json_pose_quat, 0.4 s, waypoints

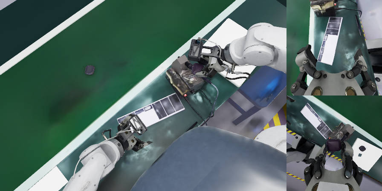R 327 -394 255, 42 27 -86, 53 -85 -1, 48. L 332 -104 106, 3 -82 -57, -99 7 -15, 121. Camera 189 18 1017, 25 -23 -94, -68 -73 0
{"right": {"position": [0.327, -0.394, 0.255], "rotation": [0.075, -0.929, -0.263, -0.249], "gripper": 0.048}, "left": {"position": [0.332, -0.104, 0.106], "rotation": [0.290, 0.579, -0.671, 0.361], "gripper": 0.121}}

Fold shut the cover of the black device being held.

{"right": {"position": [0.336, -0.450, 0.252], "rotation": [0.047, -0.952, -0.164, -0.255], "gripper": 0.038}, "left": {"position": [0.331, -0.104, 0.106], "gripper": 0.120}}
